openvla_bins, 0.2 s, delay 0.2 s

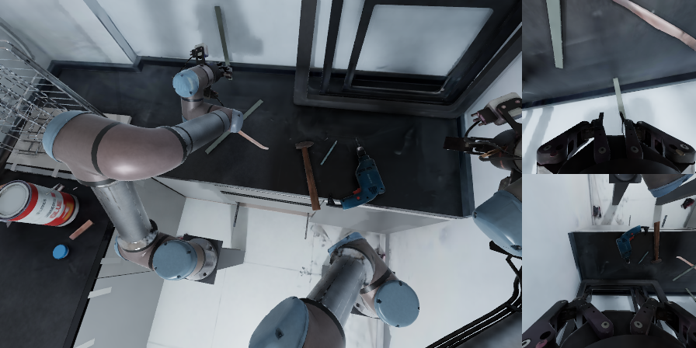R 473 -66 546, 18 -18 97, -98 -14 15, 87. L -154 -448 997, 28 -55 79, -94 -34 10, 33. Camera 967, -9 -31 -95

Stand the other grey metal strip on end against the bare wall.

128 128 128 128 128 128 255 135 154 137 98 117 146 94
